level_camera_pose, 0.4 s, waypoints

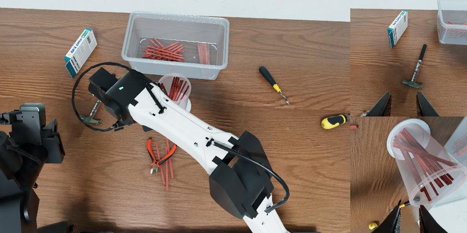R -25 697 340, 35 82 46, -29 -37 88, 19. L -278 625 257, 1 48 87, 100 0 -1, 23. Camera 858, 0 91 40, 100 0 0
R494674335535582546471463588019 L430656314501548587600500499023

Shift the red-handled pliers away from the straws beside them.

R490681327523593529526465590024 L430656314501549587600500499024
